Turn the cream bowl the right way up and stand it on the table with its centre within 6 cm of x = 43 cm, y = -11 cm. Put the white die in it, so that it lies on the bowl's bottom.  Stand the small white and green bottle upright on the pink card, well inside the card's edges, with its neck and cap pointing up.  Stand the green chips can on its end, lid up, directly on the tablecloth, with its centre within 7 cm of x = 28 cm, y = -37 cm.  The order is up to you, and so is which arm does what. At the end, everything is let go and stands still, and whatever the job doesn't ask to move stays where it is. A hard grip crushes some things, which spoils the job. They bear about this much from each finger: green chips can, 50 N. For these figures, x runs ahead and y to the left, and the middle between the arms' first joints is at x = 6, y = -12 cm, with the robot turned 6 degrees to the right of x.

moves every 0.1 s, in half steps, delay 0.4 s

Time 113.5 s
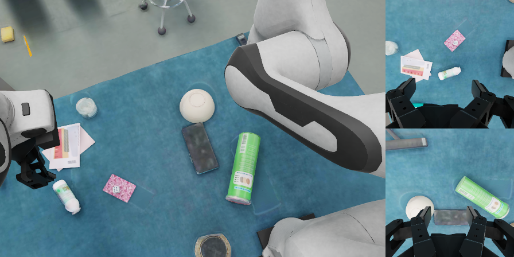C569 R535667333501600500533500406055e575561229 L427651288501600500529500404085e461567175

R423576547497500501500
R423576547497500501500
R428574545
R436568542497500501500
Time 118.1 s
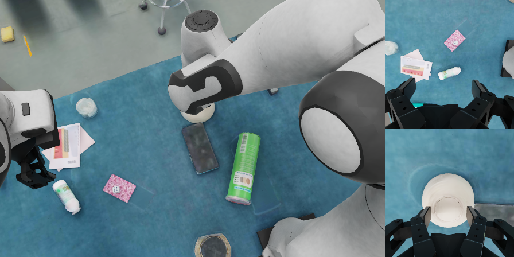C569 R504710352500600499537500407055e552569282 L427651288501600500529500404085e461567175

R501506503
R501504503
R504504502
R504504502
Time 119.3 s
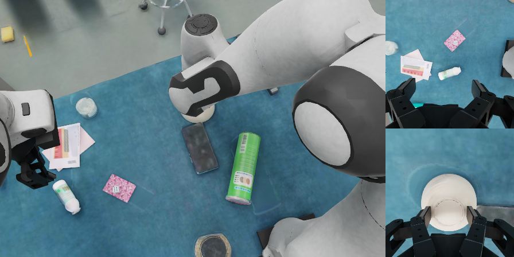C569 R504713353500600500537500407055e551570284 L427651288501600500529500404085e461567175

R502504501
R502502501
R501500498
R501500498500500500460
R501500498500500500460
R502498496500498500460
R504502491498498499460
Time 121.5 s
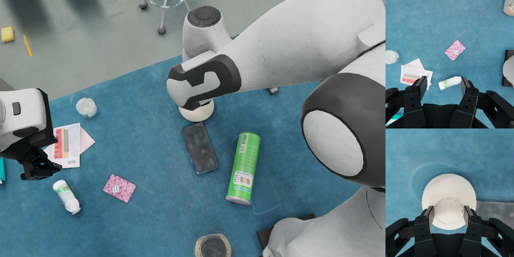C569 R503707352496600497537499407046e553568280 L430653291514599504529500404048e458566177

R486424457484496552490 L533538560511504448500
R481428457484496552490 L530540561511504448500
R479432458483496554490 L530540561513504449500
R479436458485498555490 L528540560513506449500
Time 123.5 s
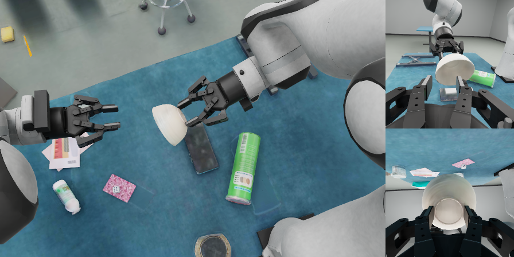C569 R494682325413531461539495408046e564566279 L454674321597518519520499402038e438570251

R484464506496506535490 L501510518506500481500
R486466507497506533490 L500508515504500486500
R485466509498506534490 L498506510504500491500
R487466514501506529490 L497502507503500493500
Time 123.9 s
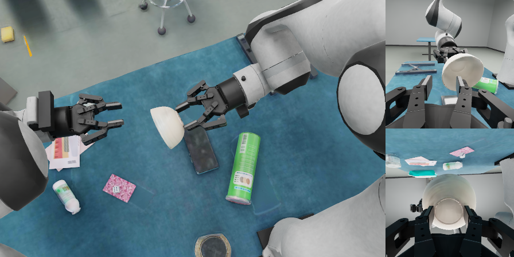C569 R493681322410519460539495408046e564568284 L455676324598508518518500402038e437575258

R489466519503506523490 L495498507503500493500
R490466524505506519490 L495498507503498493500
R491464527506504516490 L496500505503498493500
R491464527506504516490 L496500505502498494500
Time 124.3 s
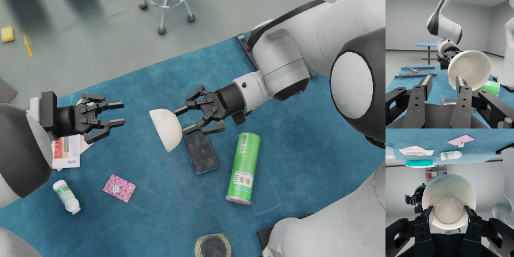C569 R492680320409508460539494408046e564571288 L456677325598504518518500402038e436578262

R490466524507504514490 L498500506502500494500
R490466522505504513490 L498500506502500494500
R491468520505504513490 L498500506502500494500
R491468520505504513490 L498500504502500494500
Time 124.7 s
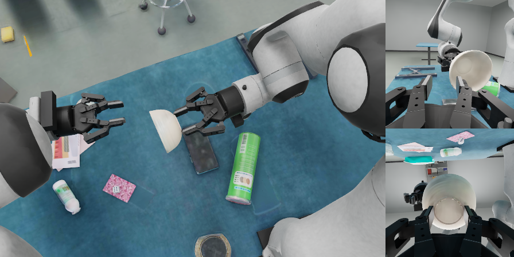C569 R492680319408505460539495408046e564572290 L455677325598503518518500402038e436578262

R491468520505504513490 L497502503502500494500
R491468520505504513490 L497502503502498494500
R491468520505504513490 L497502503
R492472518504504511490
R494480513503504508490
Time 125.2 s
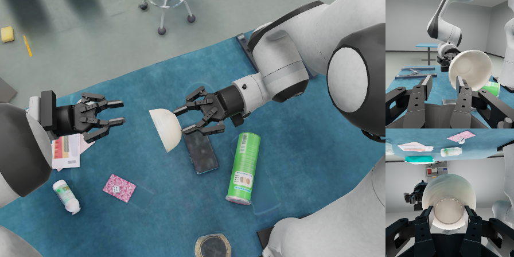C569 R492680320408505460539495408046e564572290 L456677326598503518518500402038e436578262

R497490507
R497494501
R497496501
R497496501
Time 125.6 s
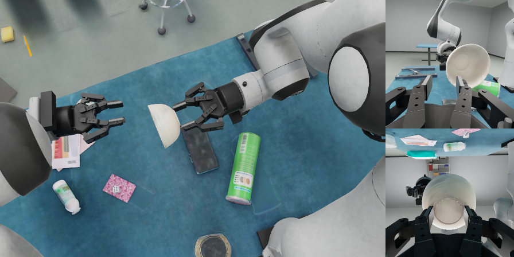C569 R491677322408501462538498408046e564572290 L455677326598502518518500402038e435579263

R498496499
R498496499
R498496499
R498496499
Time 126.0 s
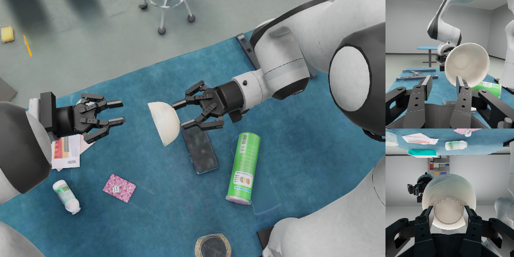C569 R491677322407501462538499407046e564572290 L455677326598501519519501402038e435579263

R498496499
R498496499
hold
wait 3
L527494503
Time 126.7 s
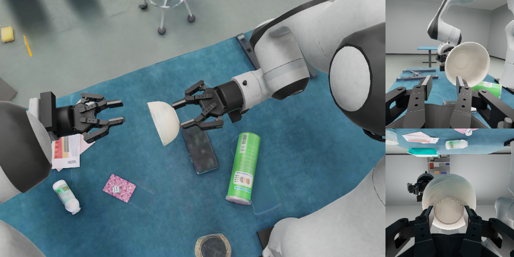C569 R491676322407500462538499407046e565572290 L455677326598500519519501402038e435580264

L550490506
L550490506
L557492505
L556494502
L554496501498498506500
L548496501498498506500
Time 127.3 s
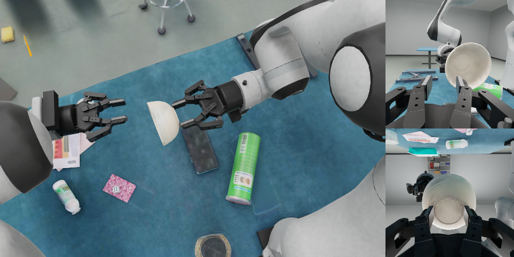C569 R491676322407500462538499407046e565572290 L458676327598499518518501402038e435580264

L541498500495496507500
L530500500495496507500
L527500498495496507500
L527500498495496507500
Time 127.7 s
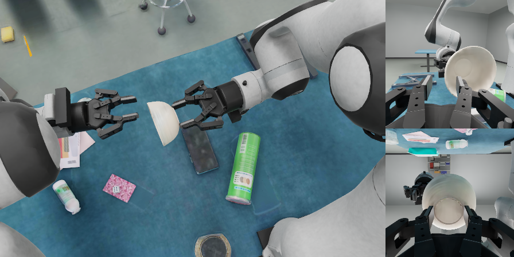C569 R491676322407500463537499407046e565572290 L465675328599497517517502401038e437579263

L527502498495496507500
L529502499494496508500
L527502498494496508500
L522502499495496507462
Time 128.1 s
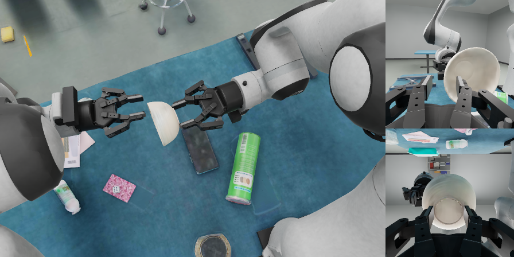C569 R491676322407500463537499407046e565572290 L469675329599497517517502401038e439578263

L516500498495496507462
L512502497495496507466
L511502496495498507476
L509502495495498507485
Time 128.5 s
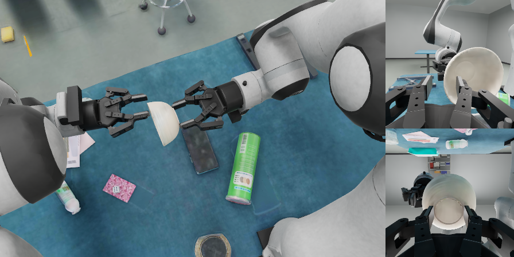C569 R491676322407500463537499407046e565572290 L471675329599497517517502401036e440578263

L508502497494498508494
L508502497494498508494
L508502497494498508494
L508502497494498508494
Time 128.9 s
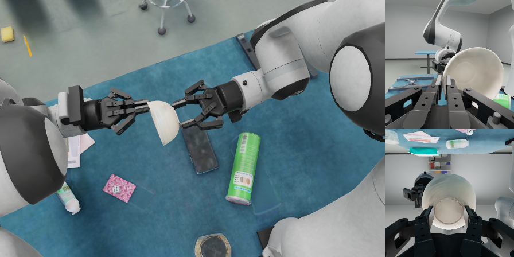C569 R491676322407500463537499407046e565572290 L472675329598496517517502402006e440578262

L508504497494498508494
L508504497495498507494
L508504497496498505494
L506504496494498504494
L505504498
L507504499
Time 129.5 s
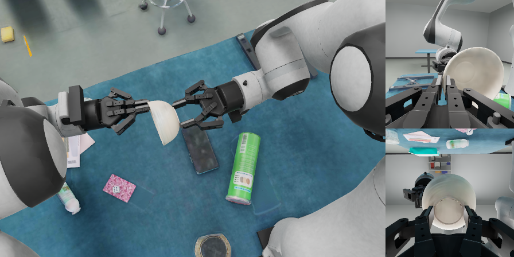C569 R491676322407500463537499407046e565572290 L472675329598498518518502402006e440577262

L507504499
L507504499
L507504499
L507504499
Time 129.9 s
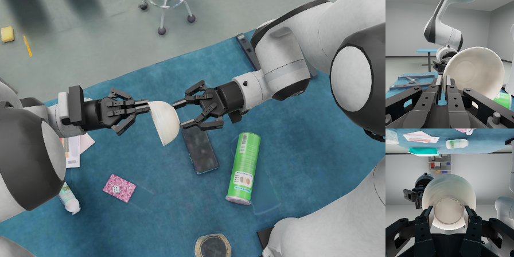C569 R491676322407500463537499407046e565572290 L472675329598499518518502402006e440576261

L507504499
L506504501
L506504501
L506504501
L504504502
L504504502
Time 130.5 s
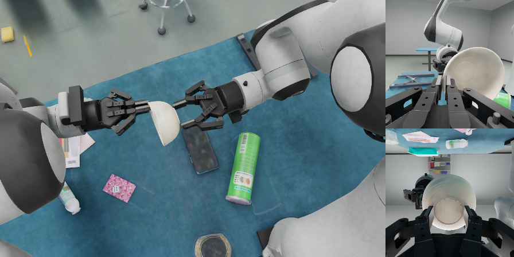C569 R491676322407500463537499407046e565572290 L472675329598500519519501402006e441576260

R497500503500500500516 L504504502
R497500503500500500516 L504504502
R497500503500500500516 L504504502
R498500504500500500510
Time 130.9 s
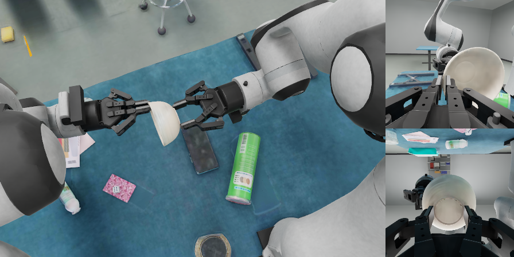C569 R491676322407500463537499407046e565572290 L472675329598501519519501402006e441575260

R502504505 L497498501
R502504505 L496498500
R503506503 L496498500
R503506503 L496498500
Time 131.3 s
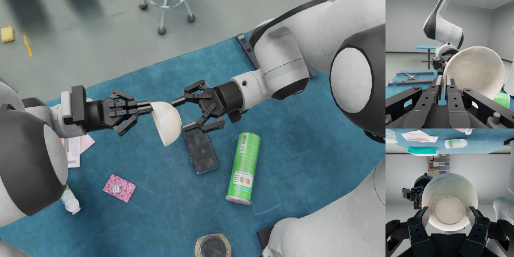C569 R490675322408500462538500408062e565571290 L473676329598502519519499402006e441575260

R503506503 L496498500
R503506503 L496498500
R503506503 L496498500
R525506513 L496502500501502507494
R547504522 L496508500498502514494
R572496529501502492523 L494514498493502525494
R592486535504502486523 L495514496488502532494
R598476536505502485520 L498510490485504535494
R598462531506502476510 L496506485483504539494
R595452528506502470500 L495506482483502540494
R585450521507502468500 L493504482482502538494
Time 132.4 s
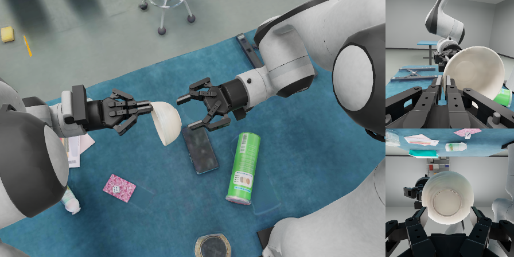C569 R495676324408503462538501408070e566571289 L473678330598508520520499402006e442574259

R585452521509502465500 L493506480482502538494
R587458520510504461500 L493508480481502540494
R582466518510506463500 L493508482484500537494
R586468518508508462500 L493510482483500539494
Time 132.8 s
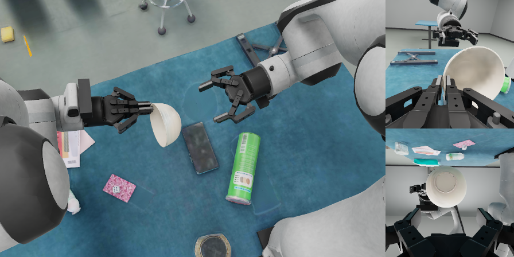C569 R509672329408514462538502408085e569567283 L473681330595526518519496402006e444570253

R591470515508510460500 L490512483483500540494
R581476513507510464500 L490508483484500537495
R585476515506512461500 L491508485483500539495
R590476515507512459500 L491512485482500542495
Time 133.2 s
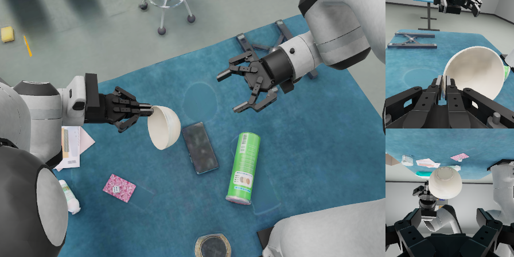C569 R520666332412531463539502408085e571562270 L472684330589544515520492402006e446567247

R580482513505512463500 L491510485484500537495
R586480513506514461500 L492512488483500539495
R590480513507516459500 L488516486484500543495
R578484510504516465500 L488512488487500536495
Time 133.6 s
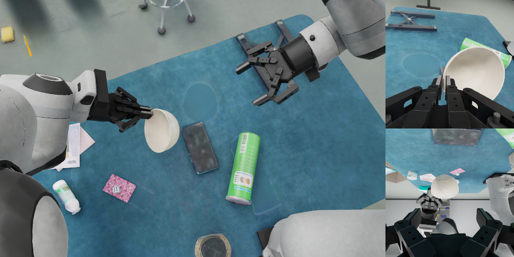C569 R532661334419548467537500407085e572560259 L471687329579560511522488403006e448564242

R583482510505518463500 L489514491485500539495
R592484509507518459500 L486518492484500543495
R575490508505516467500 L488514493489498536495
R580488506504520465500 L490516498488498538495
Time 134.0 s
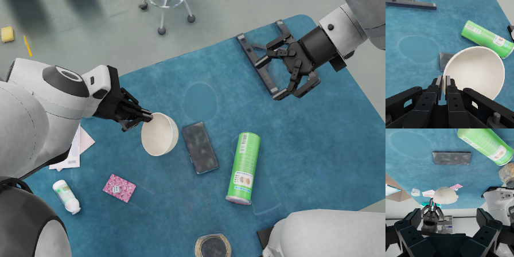C569 R543658336428564472534498406085e572559250 L471690328567574504524484404006e450563240

R588490508507522459500 L488520497485498544495
R572494505503518467500 L486516498489500536495
R577492503504520465500 L488522502490500539495
R586494502505522459500 L485530504487498545495
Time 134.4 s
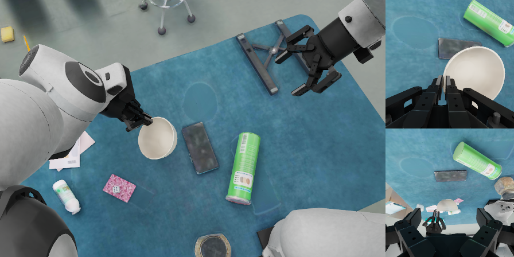C569 R554655337438576479529496404085e572559243 L470693326553585498526481406006e452563239

R600496502507526453500 L482540507484498552495
R604494501508528451500 L484548511483500554495
R603494499508528451500 L488558517487500545495
R596496495508526456500 L489564521491500535495
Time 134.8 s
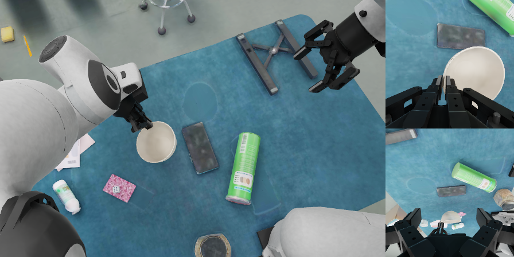C569 R565653338451586485522495403085e570559237 L470697324537592491530479407006e454563239

R575500493507522464500 L486556522495498526495
R564502493506520470500 L486546522499498517495
R557504494506518472500 L485532524502500512495
R553506494505518474500 L488522523503500508495
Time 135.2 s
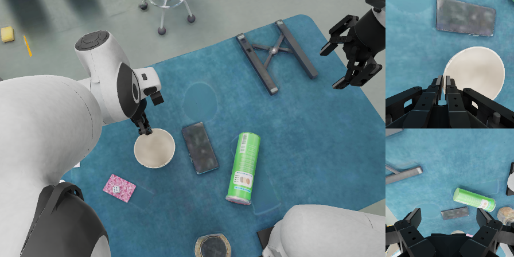C569 R579651339471595492511495401085e568560232 L469703322516597482534477409006e458565243

R546506494505516478500 L490516522503500508495
R541506496503514482500 L493512521504500506495
R531506494504512486500 L495508522504500506495
R528506495503512488500 L496508520505500504495
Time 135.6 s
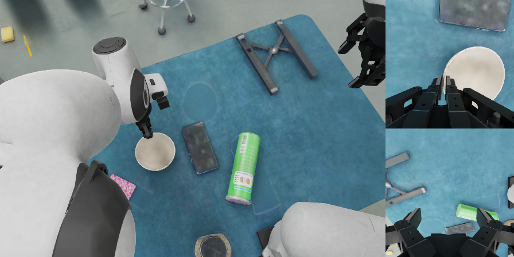C569 R588650339485599497504497400085e566561229 L468710323510597479536477410006e461568249

R528506495503512488500 L496510520505500504495
R531506494504512486500 L494512519
R533506495502512486500 L494516519
R528506495503512488500 L494516519
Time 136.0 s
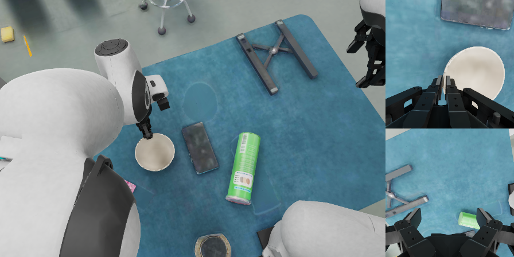C569 R592650339492600498501498400085e564561228 L468712323509597479536477410006e462569250

R522506494502510490500 L494516519
R518508495503510493500 L494516519
R516508494502510494500 L494516519505500504526
R514508493502508494500 L495516517503500503526
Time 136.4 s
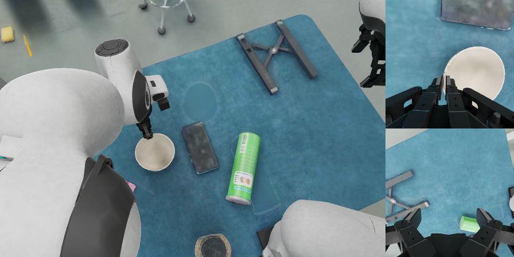C569 R594649340496600499499499400085e564561227 L468712323509597479536477410006e462569250

R513508495502508494500 L495516517503500503524
R513508495502508494500 L496508514501500503515
R513508495502508494500 L496502514501500503506
R513508495501508494500 L496496514
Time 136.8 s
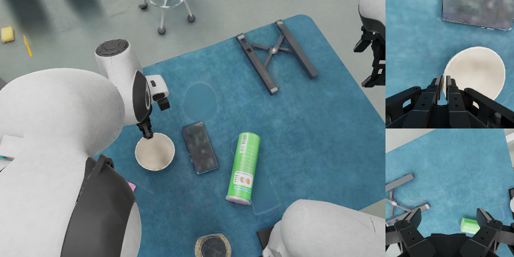C569 R595649340497600499498499400085e563561227 L468713323509598480536478409012e462570251

R513508495501508494500 L496494514
R511508494502506496500 L494494513
R509506495502506496500 L495496511
R509504495502506496500 L495496511
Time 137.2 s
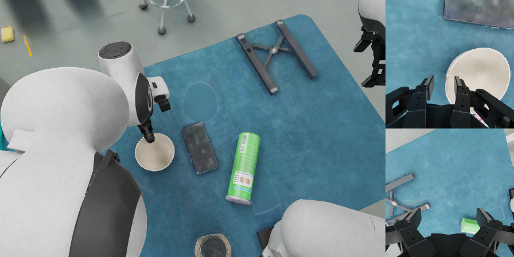C569 R595649340498600500498500400085e563562227 L468715324508598480536478409032e463571252

R509504495502506496500 L495496511
R508504497 L495496511
R508504497 L495496511
R508506497 L495496511
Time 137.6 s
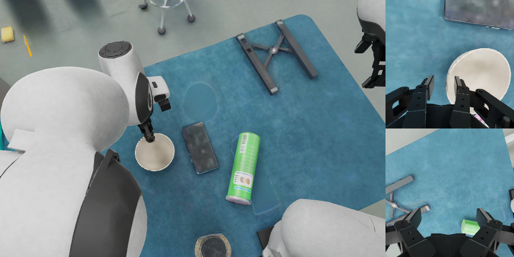C569 R596650339499600500497500400085e563562227 L468715324508598480536478409032e463571252

R510506498 L494496508
R510506498 L496498505
R510504498 L495498502
R508504497
R508504497
R508504497
R508504497
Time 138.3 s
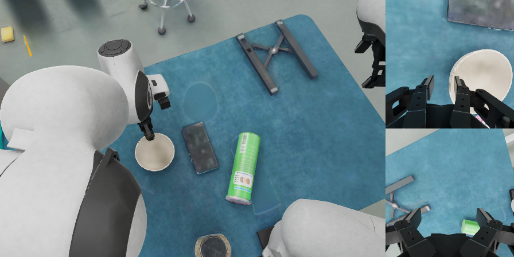C569 R596650339499600500497500400085e563562227 L468714325508598480536479409032e463571253

R508504497
R508504497
R505504498
R503502497
hold
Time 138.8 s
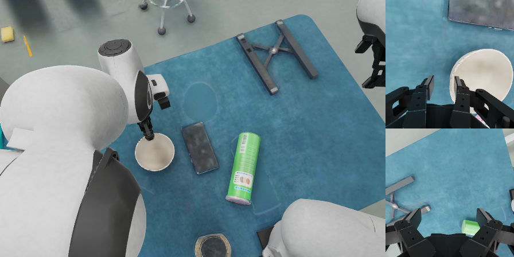C569 R596650339499600500496500400085e563562227 L467714325507598480536479409032e463571253

hold
hold
hold
L498474504
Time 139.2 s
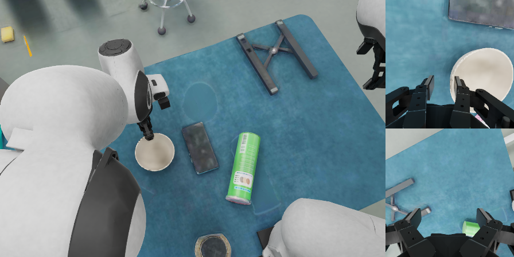C569 R597650339500600500495500400085e562562227 L467714325507598480536479409032e462571253

L497448507
L485422485503502503516
L474400458506506507516
L469418426507510509512
L469442395507512509500
L475470376507512509500
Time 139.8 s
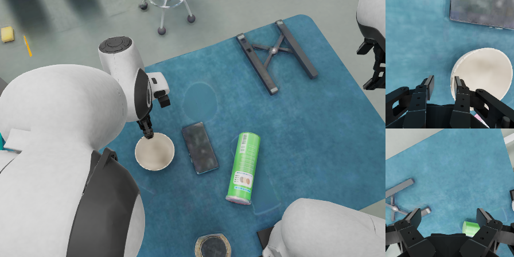C569 R597650339500600500495500400085e562562226 L467712327506598481536480409034e462570251

L487486394506510507500
L489498399508510506500
L486502402512512507500
L482506396514514508500
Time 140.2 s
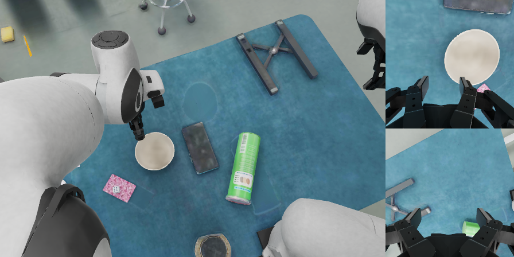C569 R597650339500600500495500400085e562562226 L461702321498599483533485407048e457564241

L490502413511510505500
L490506413512510503500
L487508420512510503500
L485514424510510502500
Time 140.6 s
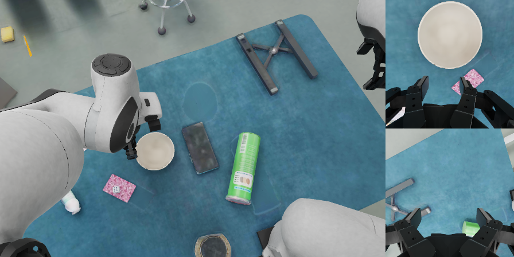C569 R597650339500600500495500400085e562562226 L456702308489598485528489405048e452561231

L490514428508508501500
L494512439509506499500
L500510450509506499500
L503508458507506499500
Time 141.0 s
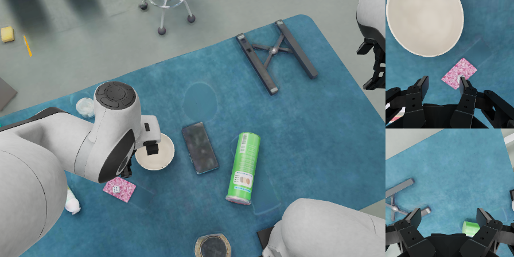C569 R597650339500600500495500400085e562562226 L453703297483598489523494403048e448559223

L503508462508504497500
L503508467506504496500
L503508468506504496500
L505508469505504498500
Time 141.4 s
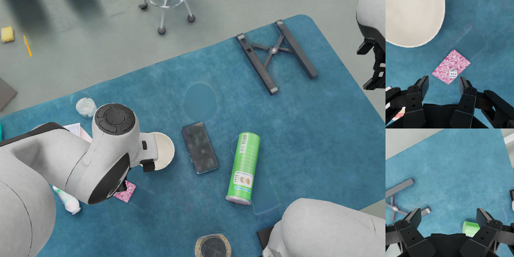C569 R597650339500600500495500400085e562562226 L450705290479597492520496402048e446558218

L506508470505504498500
L508506475504502495500
L511504481504502495500
L509502484504500495500
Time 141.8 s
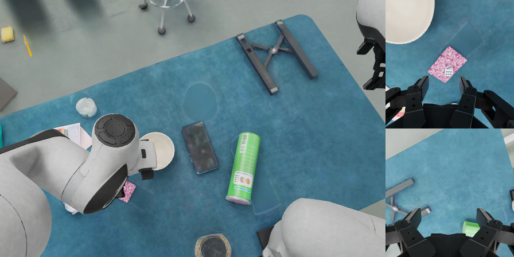C569 R597650339500600500495500400085e562562226 L449706287478597494518498402048e446558216

L511502485504500495500
L511502485504500495500
L511502485502502494500
L511502485502502494500
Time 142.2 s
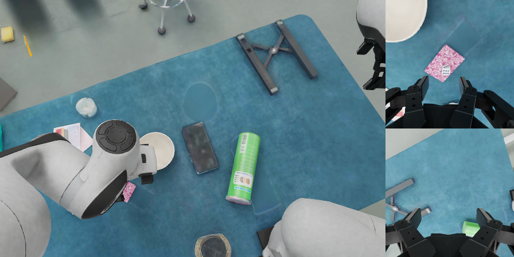C569 R597650339500600500495500400085e562562226 L448707286477597495517499401048e446558215

L510502487502502494500
L510502487502502494500
L510502487502502494500
L510502487502502494500
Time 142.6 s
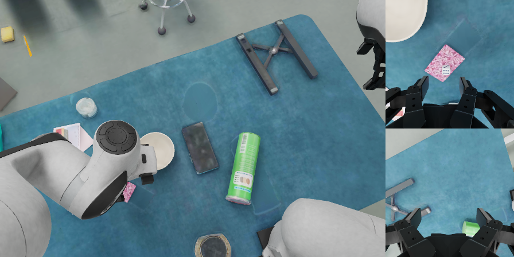C569 R597650339500600500495500400085e562562226 L448707286476597495517499402048e446558215

L510502487502502494500
L510500487502502494500
L507500490
L503498493
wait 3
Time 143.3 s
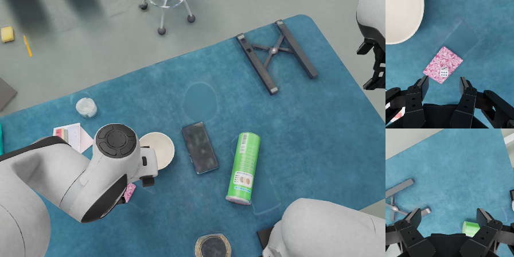C569 R597650339500600500495500400085e562562226 L450707284478597496517499401048e446558214

hold
hold
L494518504
L487538505
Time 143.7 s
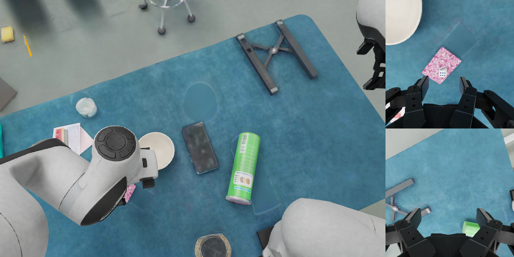C569 R597650339500600500495500400085e562562226 L450707284478598496517500401048e445558213

L482552505
L481560503
L483560504
L487552505
L489544510
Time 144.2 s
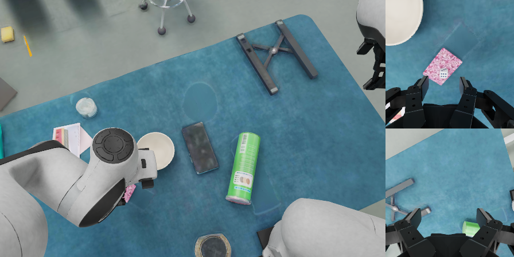C569 R597650339500600500495500400085e562562226 L449708284480598498516501401048e445558215

L490532513
L491528516
L491528516
L489528515
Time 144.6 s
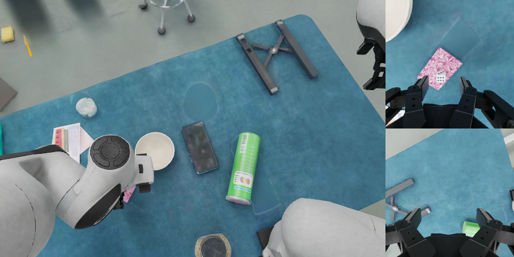C569 R597650339500600500495500400085e562562226 L448715283481598497515500401048e447559223

L490530513
L490528513
L490522513
L492518514
